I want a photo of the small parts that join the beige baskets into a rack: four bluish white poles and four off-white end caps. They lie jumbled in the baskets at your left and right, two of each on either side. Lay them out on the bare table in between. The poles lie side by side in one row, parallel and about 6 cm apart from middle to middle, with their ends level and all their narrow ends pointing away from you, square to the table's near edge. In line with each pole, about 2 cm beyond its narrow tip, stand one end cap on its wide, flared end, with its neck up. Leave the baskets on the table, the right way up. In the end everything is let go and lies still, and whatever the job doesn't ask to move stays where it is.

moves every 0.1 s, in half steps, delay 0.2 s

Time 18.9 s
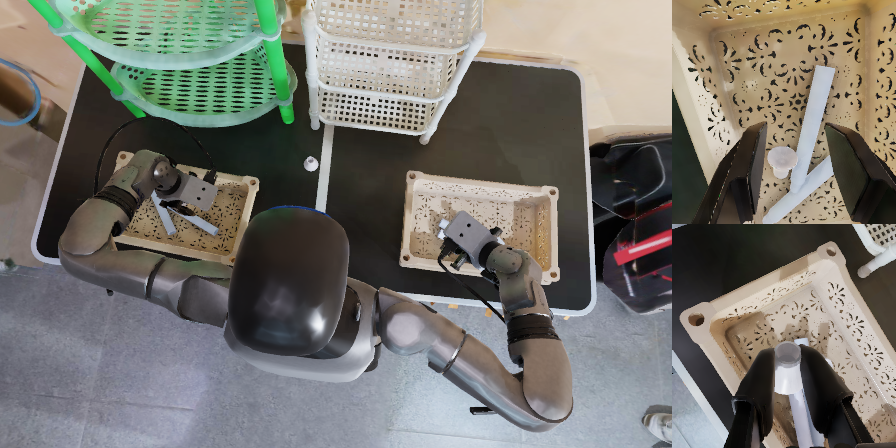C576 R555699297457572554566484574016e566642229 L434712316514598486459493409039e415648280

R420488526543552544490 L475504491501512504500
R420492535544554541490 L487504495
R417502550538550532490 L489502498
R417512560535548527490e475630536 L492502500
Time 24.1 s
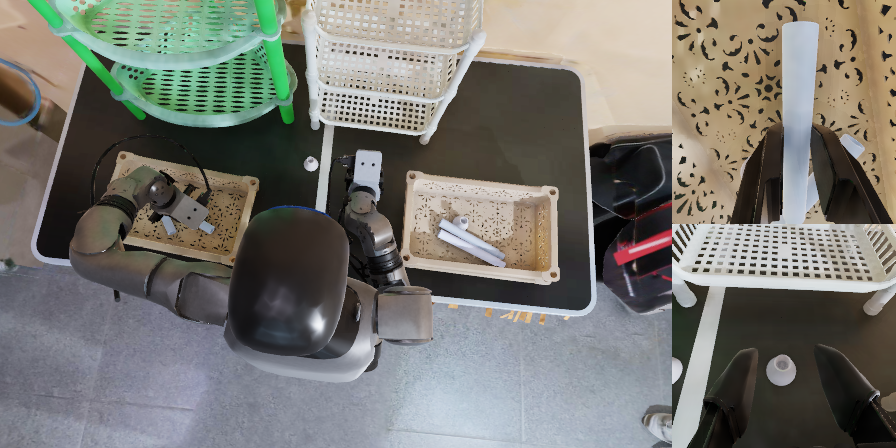C576 R521717344509547588600499491040e532696264 L427723312509599486447493416016e415654281

R485486499505496503500 L500474500
R486486501505496503500 L500478500
R486486501505496503500 L502480500
R485488499505496503500 L500486500
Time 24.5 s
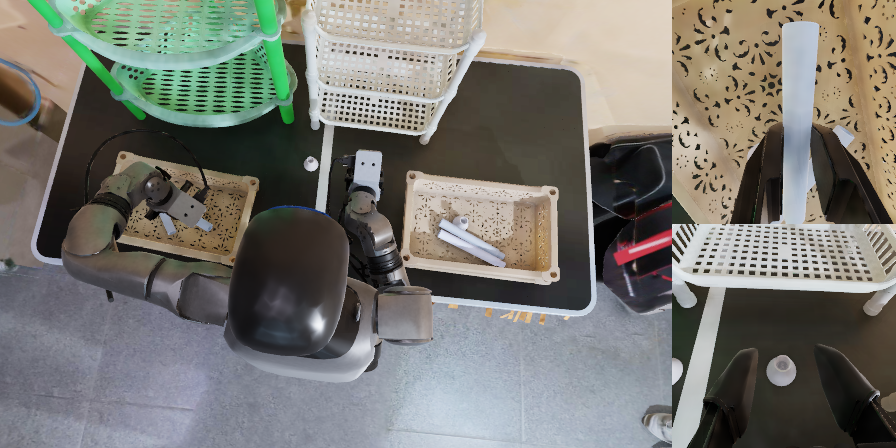C576 R521717344509547588600500491040e532696264 L427718312509599486447493416016e415651280

R484488500505494503500 L500486500
R484488500505494503500 L498486500
R484488500505494503500 L498484500
R484488500503496503500 L498490500
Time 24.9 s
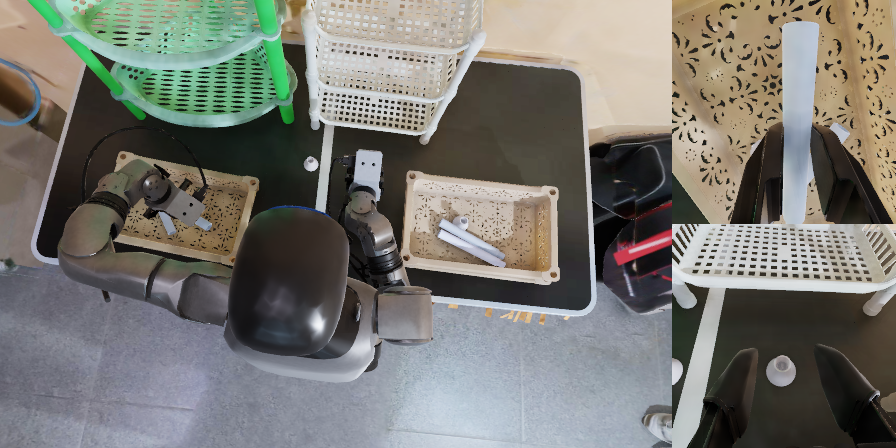C576 R521717344509547588600500490040e532696264 L428715312510599486447493416016e414649279

R485488499503496503500 L500494500
R488490501
R490490500
R490492500
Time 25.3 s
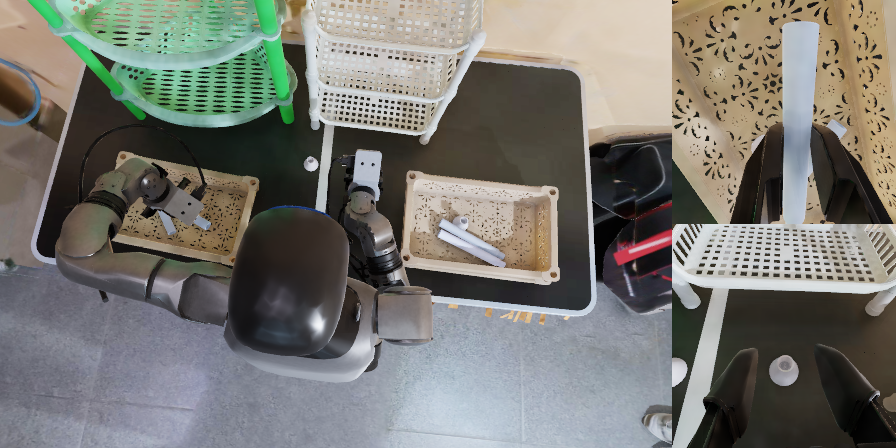C576 R520717344508547588600501491040e532696264 L428714312510599486447493416016e414648279

R490490502
R492492502
R492492502
R492490502
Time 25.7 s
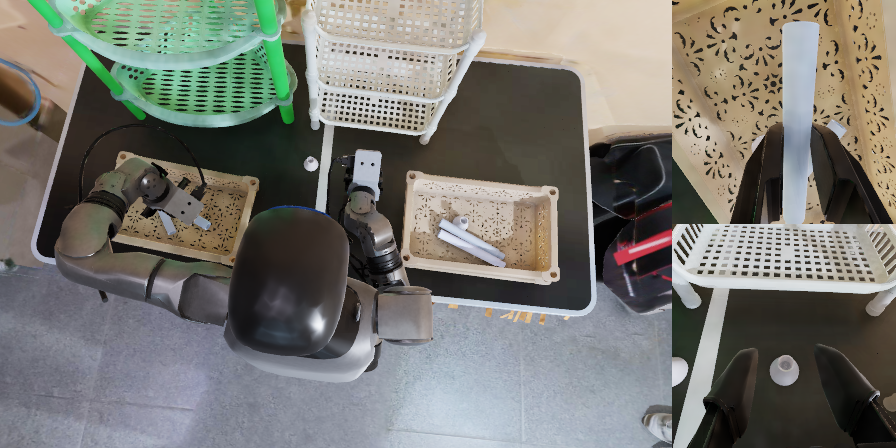C576 R520717344507547588600501491040e532696264 L428714312510599486447493415016e414648279

R492490502
R492492500
R490490500
R490490502
R497484497508496500500 L511498502500504500490
R504478491510496500500 L521496503502510500490
R522464479516496500500 L548494505503522497490
R536456467518498500500 L569492507503534497490
R561448451519498502500 L598490508503546497490
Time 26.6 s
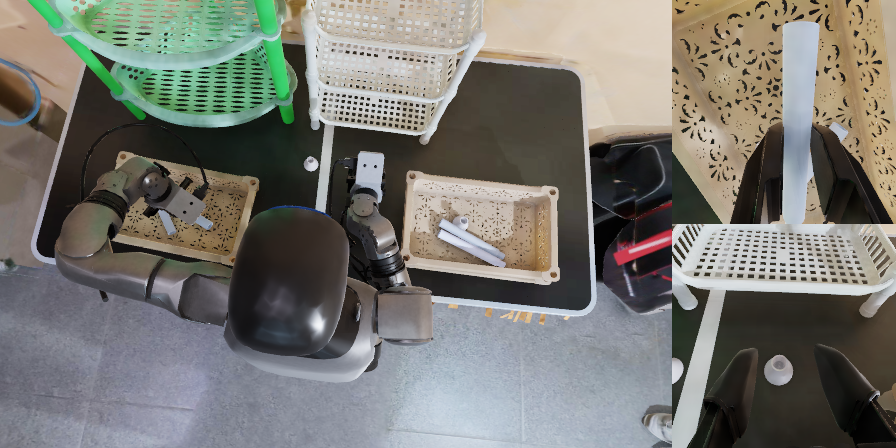C576 R522715343508545589600500491040e534696261 L430713312510598486445494417016e415648279

R575442442517498502500 L617490508503554497490
R591448432507498505500 L631494507502560498490
R597456429499498504500 L633498507502562500490
R604472425487498505500 L632508505500562502490
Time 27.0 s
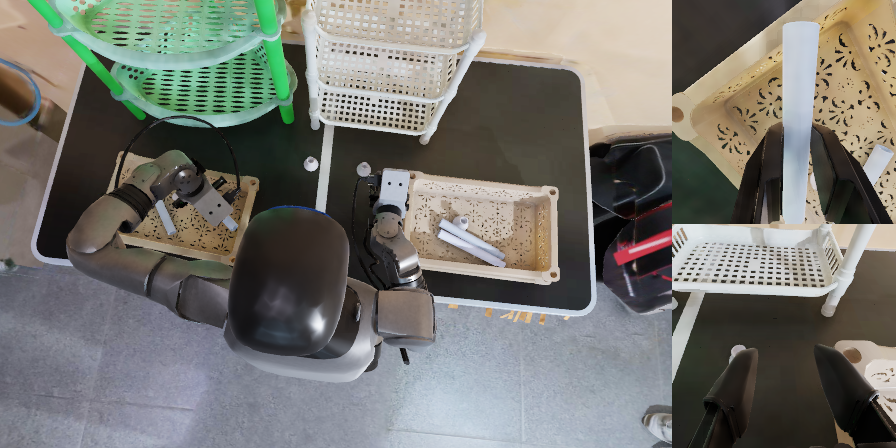C576 R535710334509539592600499491040e542694250 L448711313510598484424497435016e417653284

R607480422479500505500 L626518502499564504490
R607488422470500505500 L617530502499564506490e596538579
R605494423466500506500 L605540503500566508490e607520572
R593500432466500506500 L582546500500560510490
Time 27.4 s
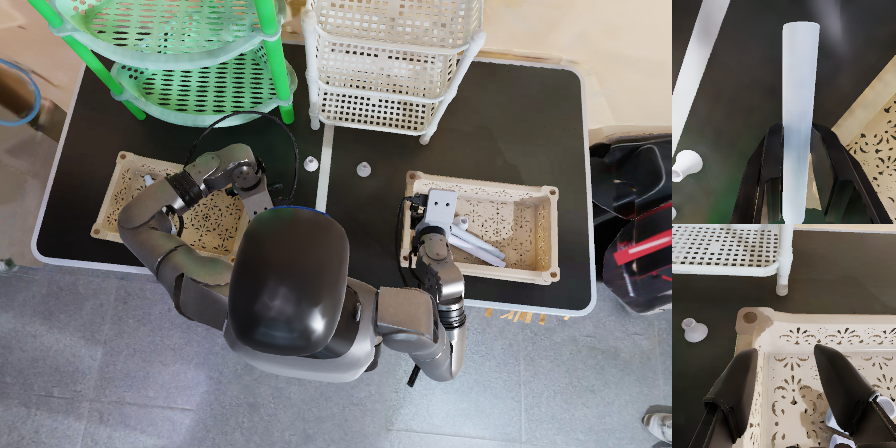C576 R554707320508548587600501491040e552687239 L472712313505598481405499468016e428665296

R581502441468502505500 L569550497498554509490
R558502458477502505500 L542536503502538508490
R542500470482502504500 L530526505503528503490e550488521
R523500483492502502500 L512512506504516501490e524482515
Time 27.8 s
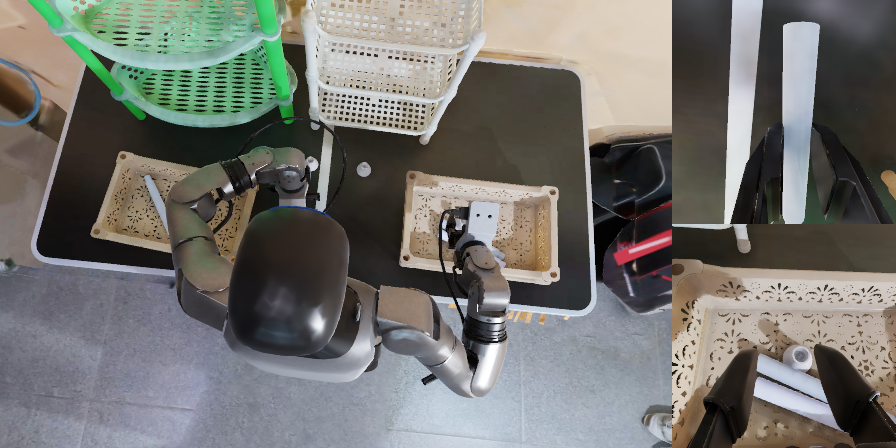C576 R568708307506565576600502491040e560677234 L487720312495598480400495502016e444668305

R512498491 L508504500502510502490
R505498495 L509500494
R505496497 L512496499
R505496497e505488495 L512494499
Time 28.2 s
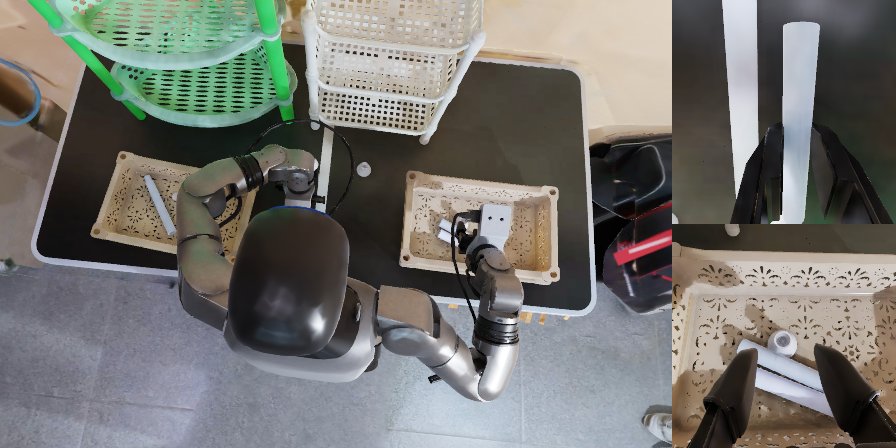C576 R571708304504569572599504491040e562674233 L487723313491598482401492509016e449667307

R505496497e505488495 L513494501
R504496499 L512494499
L512494499
R503500497 L513494501
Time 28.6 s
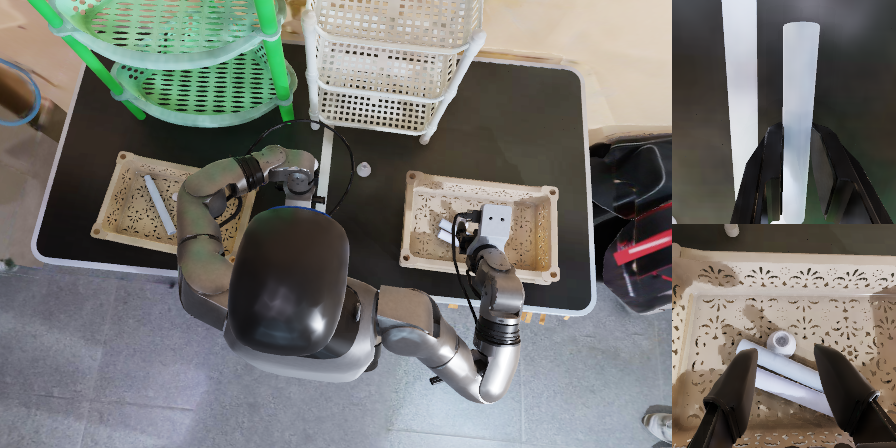C576 R572708304505569573599503491040e562673232 L487723313490598481401492509016e449667307

R503500497 L513494501
R503498497 L511494502
R505498497 L510494500502506498490
R505498497 L512494499502506498490
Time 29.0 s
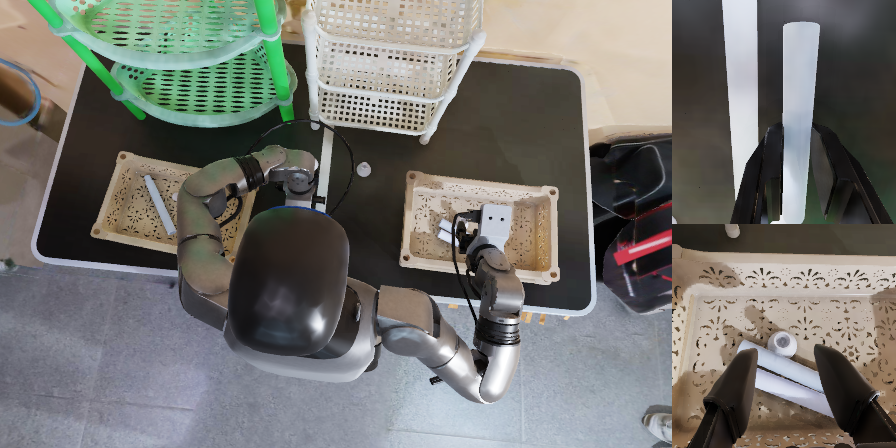C576 R571708304504568573599504491040e562673232 L487723313490598481401492509016e449667307

R506504501 L514498499502506498490
R507510503 L518500498502506498490
R509526510 L522510497502508498490
R508536517 L522518497503508497490
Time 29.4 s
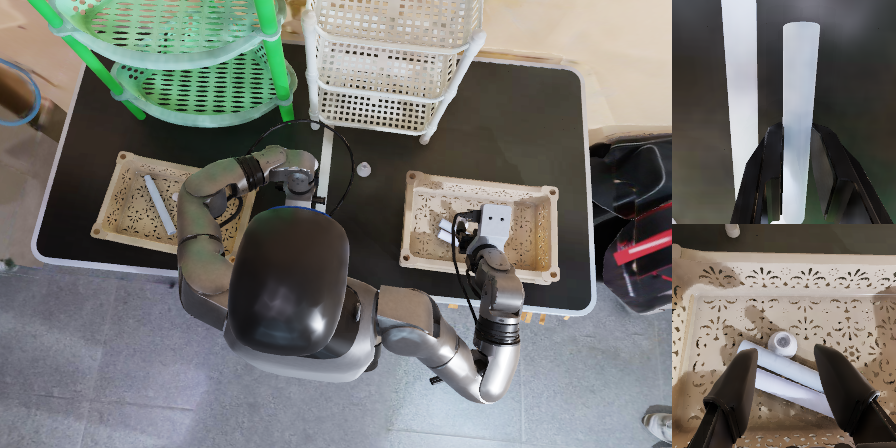C576 R572709304504569573599504490040e562673233 L487723313490598481401492510016e450667307

R508544519 L516520498503506497490
R508546519 L510520500504506499490e515496505
R507540515 L510512500502506500490e514492507
R507532511 L508508500502506500490
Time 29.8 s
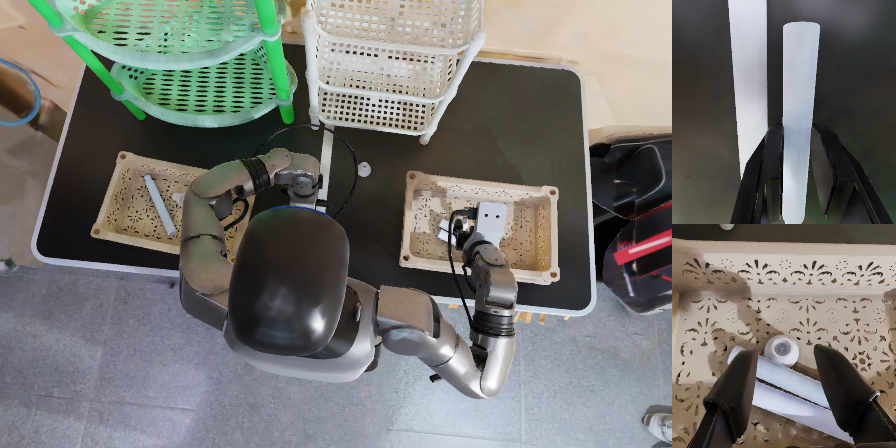C576 R572715307505569572599504490040e562675234 L489726312491598481401493511016e452668307

R505520505 L510502498
R505510503 L512498499
R504502501 L510498498502504498519
R504498501 L510496500502504498519
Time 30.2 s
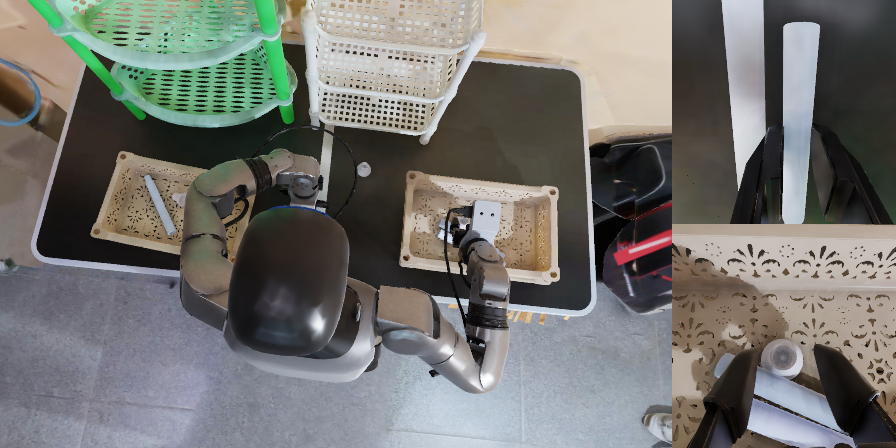C576 R572721309505569572599504490040e562677236 L489728312490598481401492511016e453668307

R504496501500500498460 L510496500502504498515
R506496501500500498460 L510496500
R506496499500500498474 L512488497
R505498497500500498484 L510478500
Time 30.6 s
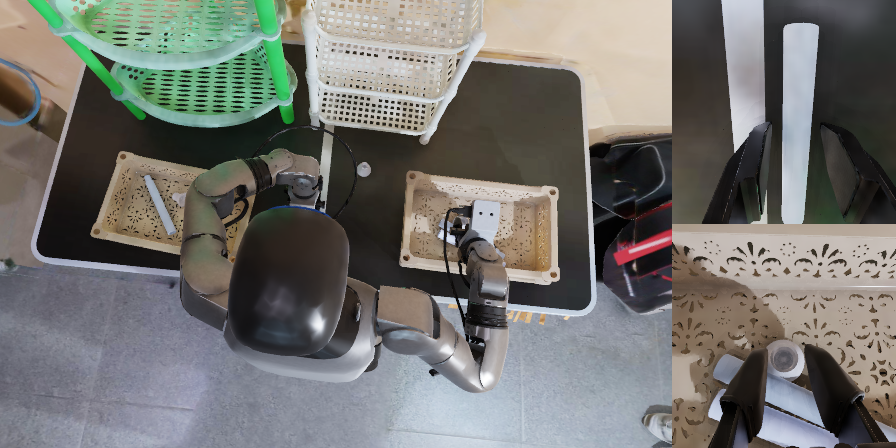C576 R572721310505569572599504490022e561677236 L489728312491598481401493511033e453668307

R503496497500500498484 L510456498
R505496497500500498484 L508438500
R505490497 L512440499
R505482497 L512452497e499460513
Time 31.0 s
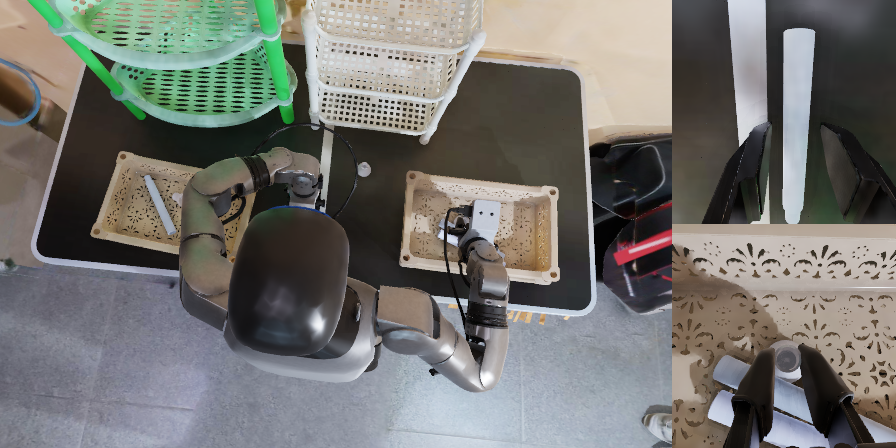C576 R572721310505569572599504490017e562677236 L489724312491598482401493511033e452666308

R506462499 L512472497e503466512
R504450499 L505488495
R504454499 L506498490
R502460500 L507496496
